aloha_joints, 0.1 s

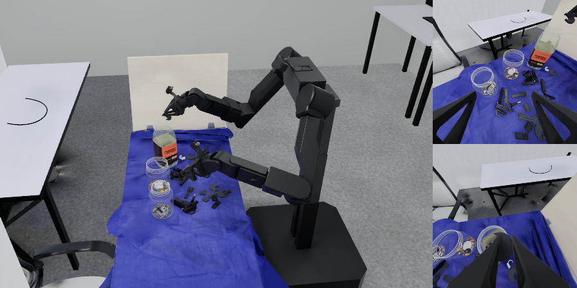R joints -39 2 22 -88 2 -30 72, 608 -137 281, 82 -10 -56, -14 -99 -2, 22. L joints 27 -45 -27 97 53 -10 -42, 513 238 233, 71 -49 -50, -56 -83 0, 99. Camera 528 1575 1260, -8 -82 -56, -100 10 0
[0.464, -0.778, -0.464, 1.696, 0.928, -0.178, -0.727, 0.99, -0.676, 0.032, 0.383, -1.528, 0.029, -0.516, 1.253, 0.22]

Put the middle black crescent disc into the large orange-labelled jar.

[0.464, -0.778, -0.464, 1.696, 0.928, -0.178, -0.727, 1.00, -0.690, 0.013, 0.386, -1.483, 0.006, -0.502, 1.221, 0.10]
